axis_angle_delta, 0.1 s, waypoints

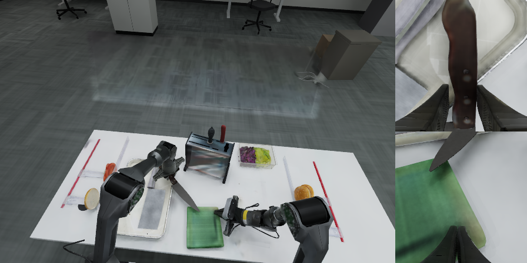R 241 -70 36, 26 78 -56, 95 -30 1, 0. L 388 157 63, 2 2 -100, 71 -70 0, 26. Camera -57 24 897, 66 2 -75, 6 -100 3

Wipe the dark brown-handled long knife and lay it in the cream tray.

right position: -0.4 -0.2 -0.7; rotation: -0.87 0.44 0.20 2.3
left position: -5.4 -10.6 0.3; rotation: -0.04 -0.06 -1.00 13.1; gripper: 0.0
